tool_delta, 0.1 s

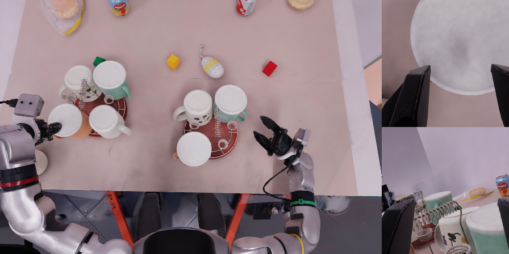R 206 674 182, -75 -37 55, 45 32 83, 55. L -363 684 184, 8 89 44, 99 -4 -12, 39. Camera 853, 2 97 26, 100 -2 0

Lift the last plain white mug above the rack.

R507487494504508500501 L482476491505497490501
